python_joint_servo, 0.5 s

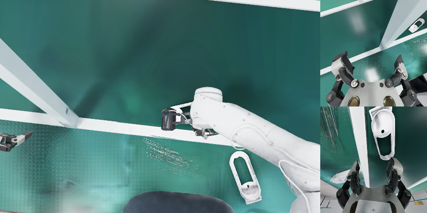R joints -3 -75 -26 -69 -25 -27 53, 445 -76 70, 5 2 -100, 100 6 6, 85. L joints 103 -69 -136 -112 33 -49 -67, 346 455 251, 74 -29 -61, -36 -93 1, 121. Camera 182 20 1312, 23 3 -97, 12 -99 0
right.servo_j([-0.054, -1.307, -0.451, -1.206, -0.429, -0.479, 0.933])
right.gripper.move(0.085)
left.servo_j([1.795, -1.201, -2.382, -1.953, 0.584, -0.850, -1.163])
left.gripper.move(0.121)

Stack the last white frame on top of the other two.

right.servo_j([-0.066, -1.441, -0.468, -1.013, -0.524, -0.657, 0.828])
